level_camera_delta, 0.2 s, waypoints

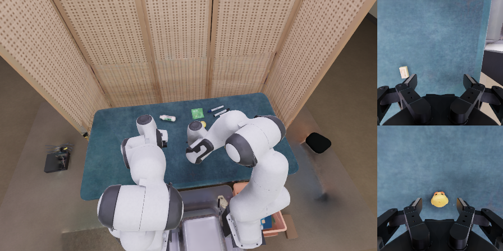R 18 1154 570, 0 100 0, 14 0 -99, 64. L -212 1030 518, 0 100 -1, 13 -1 -99, 85. Camera 1198, -2 82 57, 100 2 0

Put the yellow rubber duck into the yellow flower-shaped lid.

R499515500499501500501 L500500500500499500500
